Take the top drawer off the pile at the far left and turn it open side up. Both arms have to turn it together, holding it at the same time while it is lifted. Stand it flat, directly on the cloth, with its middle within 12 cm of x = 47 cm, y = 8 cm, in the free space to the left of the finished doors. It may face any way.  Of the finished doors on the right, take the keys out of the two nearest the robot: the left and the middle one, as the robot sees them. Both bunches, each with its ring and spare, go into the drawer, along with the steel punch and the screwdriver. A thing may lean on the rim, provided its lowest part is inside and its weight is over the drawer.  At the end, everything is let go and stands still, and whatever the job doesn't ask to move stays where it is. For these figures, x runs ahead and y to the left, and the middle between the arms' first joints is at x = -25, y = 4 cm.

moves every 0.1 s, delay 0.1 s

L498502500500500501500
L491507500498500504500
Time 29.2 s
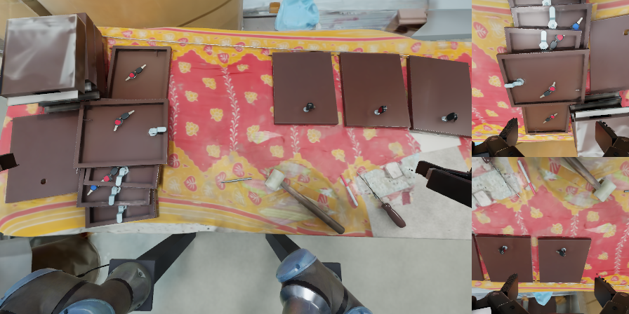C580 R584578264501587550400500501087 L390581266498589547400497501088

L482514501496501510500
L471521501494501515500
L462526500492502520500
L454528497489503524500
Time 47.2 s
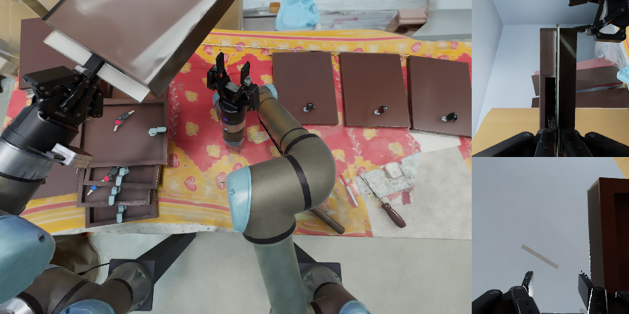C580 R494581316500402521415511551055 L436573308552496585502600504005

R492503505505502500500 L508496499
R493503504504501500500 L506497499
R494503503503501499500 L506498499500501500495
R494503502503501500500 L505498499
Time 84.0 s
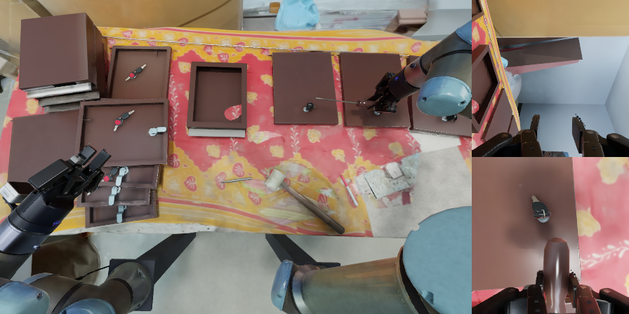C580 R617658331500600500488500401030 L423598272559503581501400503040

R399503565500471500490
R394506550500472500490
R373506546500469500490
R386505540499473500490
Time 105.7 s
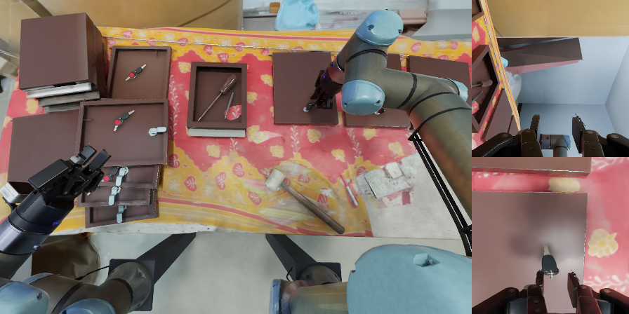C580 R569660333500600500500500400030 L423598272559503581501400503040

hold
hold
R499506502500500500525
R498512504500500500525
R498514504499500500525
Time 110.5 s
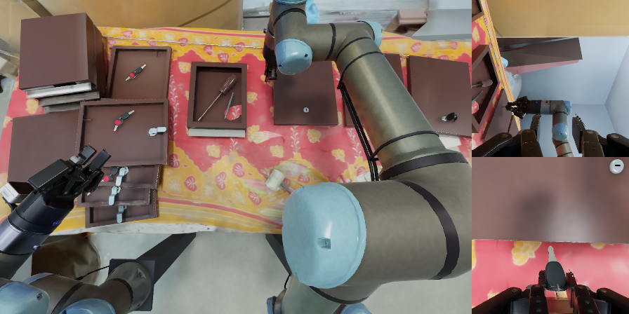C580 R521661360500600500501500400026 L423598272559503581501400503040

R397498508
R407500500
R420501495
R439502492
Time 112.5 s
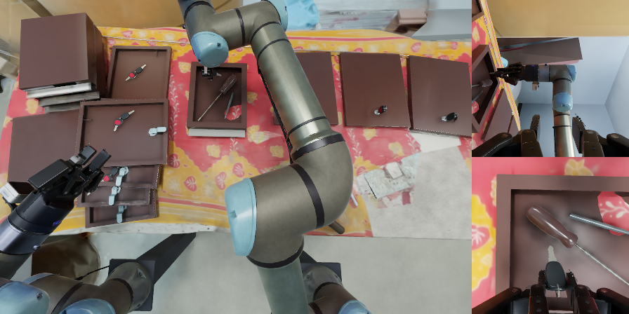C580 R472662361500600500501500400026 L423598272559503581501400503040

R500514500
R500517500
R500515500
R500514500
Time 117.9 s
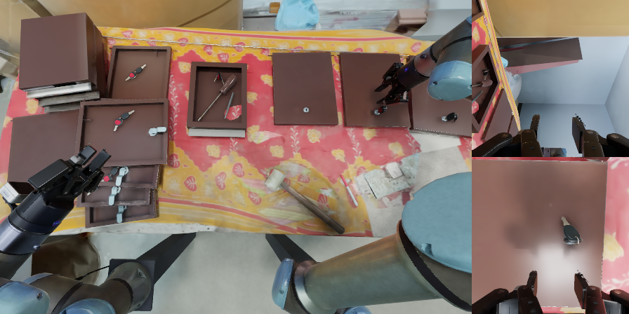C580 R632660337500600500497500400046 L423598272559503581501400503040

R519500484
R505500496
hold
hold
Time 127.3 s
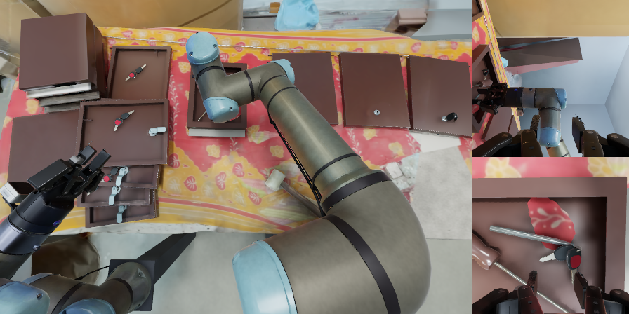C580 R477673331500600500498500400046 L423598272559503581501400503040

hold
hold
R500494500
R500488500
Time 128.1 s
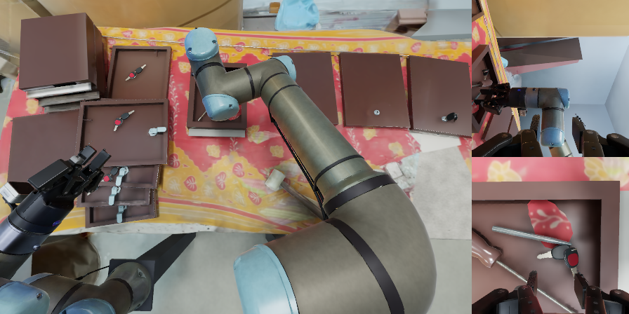C580 R477669331500600500498500400046 L423598272559503581501400503040

R500491501
R500495501
R500496501
R500496501
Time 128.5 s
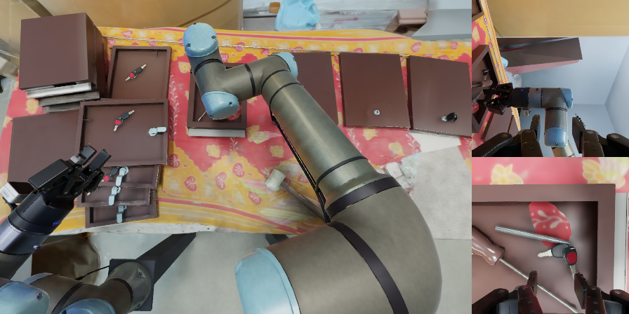C580 R477667331500600500498500400046 L423598272559503581501400503040

R500497500
hold
hold
hold
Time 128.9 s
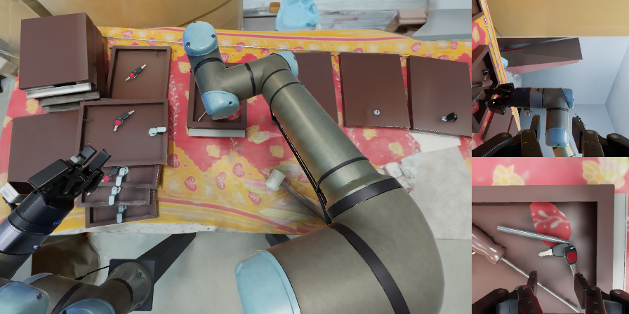C580 R477666331500600500498500400046 L423598272559503581501400503040

hold
R513492500
R547470497
R590445490
R618429477
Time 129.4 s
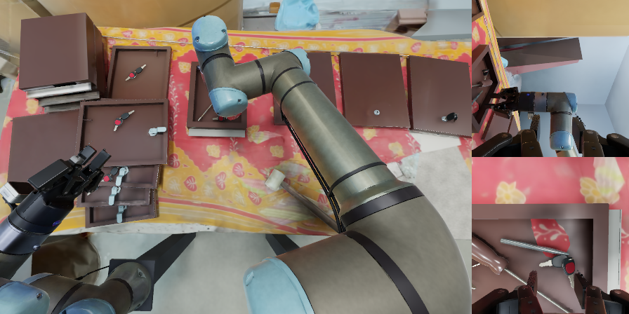C580 R487659331500600500498500400046 L423598272559503581501400503040

R620431464
R601444457
R566465466
R529485483
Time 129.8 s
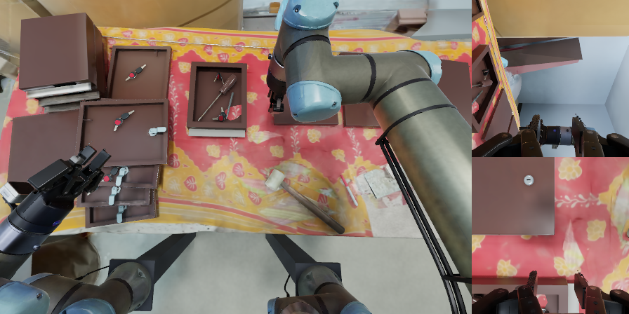C580 R527636319500600500498500400046 L423598272559503581501400503040

R507498496
hold
hold
hold
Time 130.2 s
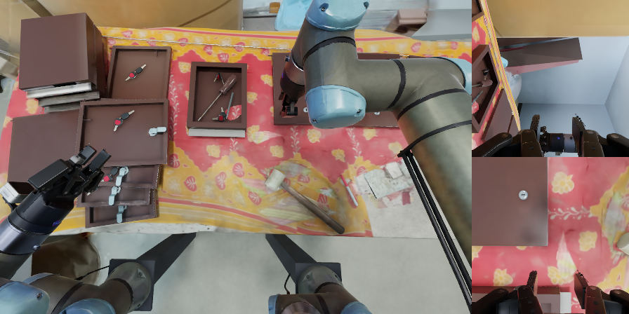C580 R532634316500600500498500400046 L423598272559503581501400503040

hold
hold
hold
hold
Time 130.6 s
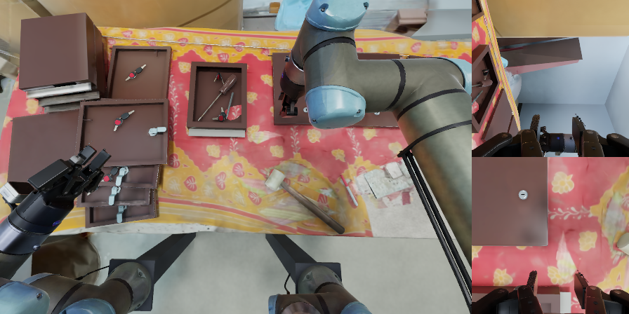C580 R532634316500600500498500400046 L423598272559503581501400503040

hold
hold
hold
hold
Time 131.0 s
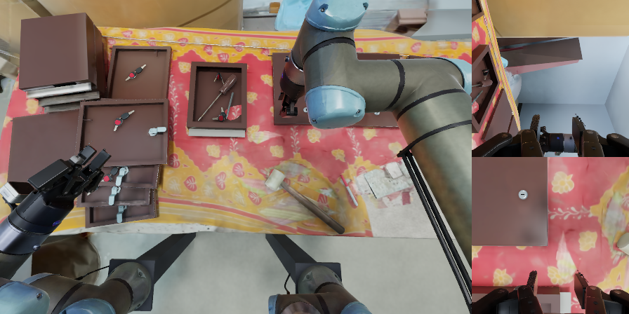C580 R532634316500600500498500400046 L423598272559503581501400503040

hold
hold
hold
hold
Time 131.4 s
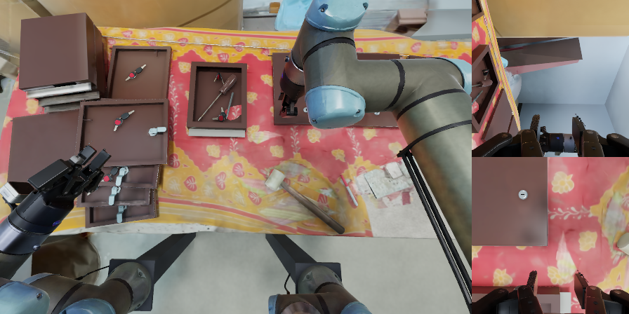C580 R532634316500600500498500400046 L423598272559503581501400503040

done
